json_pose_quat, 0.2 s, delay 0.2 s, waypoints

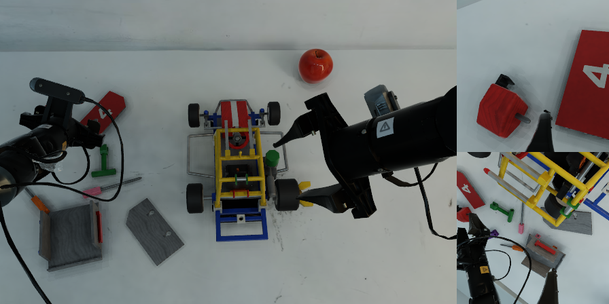R 332 -67 269, 23 56 -80, -77 -39 -50, 66. L 549 321 89, 78 4 -62, -17 -95 -28, 65. Camera 97 23 684, 53 0 -85, -1 -100 0
{"right": {"position": [0.332, -0.067, 0.269], "rotation": [0.317, -0.833, 0.451, 0.033], "gripper": 0.066}, "left": {"position": [0.549, 0.321, 0.089], "rotation": [0.089, -0.890, 0.137, -0.426], "gripper": 0.065}}

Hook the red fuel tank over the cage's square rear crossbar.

{"right": {"position": [0.334, -0.071, 0.302], "rotation": [0.400, -0.741, 0.527, 0.116], "gripper": 0.059}, "left": {"position": [0.571, 0.347, 0.089], "rotation": [0.137, -0.893, -0.029, -0.428]}}
